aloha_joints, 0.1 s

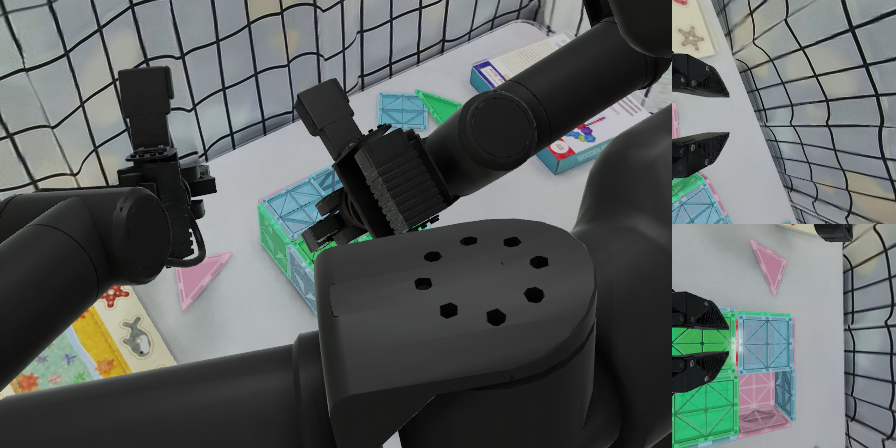R joints -61 -21 95 -107 -115 -4 -84, 415 34 100, 51 -1 -86, -1 -100 1, 24. L joints -79 61 -103 -111 90 15 27, 542 168 160, 69 -32 -64, -42 -91 0, 40. Camera -108 381 872, 53 -36 -77, -56 -83 0
[-1.377, 1.070, -1.806, -1.937, 1.578, 0.256, 0.478, 0.37, -1.072, -0.365, 1.660, -1.864, -1.999, -0.069, -1.467, 0.23]

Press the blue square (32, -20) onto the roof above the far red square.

[-1.377, 1.070, -1.806, -1.937, 1.578, 0.256, 0.478, 0.37, -1.136, -0.351, 1.684, -1.803, -2.049, -0.068, -1.415, 0.23]
